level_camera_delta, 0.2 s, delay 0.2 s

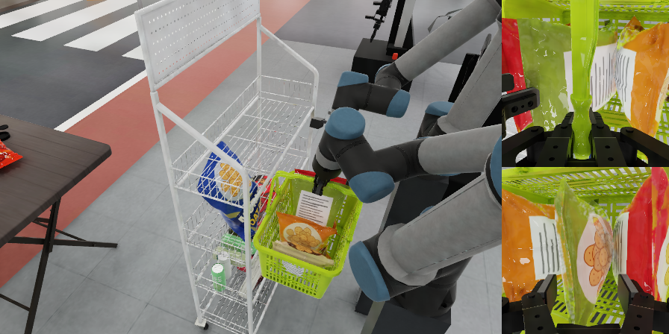R 223 694 815, -22 89 -39, 35 45 83, 53. L 183 662 727, -4 94 35, -37 31 -88, 5. Camera 1649, 0 63 78, 100 0 0

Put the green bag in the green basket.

R503474510499500501501 L500500500500500500496
